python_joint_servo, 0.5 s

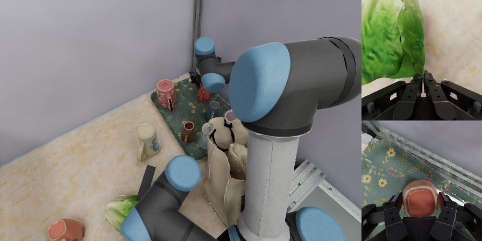R joints -206 -60 99 -141 -99 35, 640 -508 70, 12 -23 -97, -88 -47 1, 58. L joints -251 -81 121 -123 -76 -114, 325 -40 82, 18 20 -96, 67 -74 -2, 3. Camera 150 1 757, 48 -35 -81, -60 -80 0
right.servo_j([-3.589, -1.049, 1.734, -2.467, -1.731, 0.618])
right.gripper.move(0.058)
left.servo_j([-4.372, -1.416, 2.119, -2.145, -1.334, -1.985])
left.gripper.move(0.003)

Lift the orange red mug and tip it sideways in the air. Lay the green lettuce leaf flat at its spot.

right.servo_j([-3.588, -1.049, 1.733, -2.467, -1.732, 0.619])
right.gripper.move(0.018)
left.servo_j([-4.373, -1.468, 2.081, -2.060, -1.334, -1.985])
left.gripper.move(0.000)
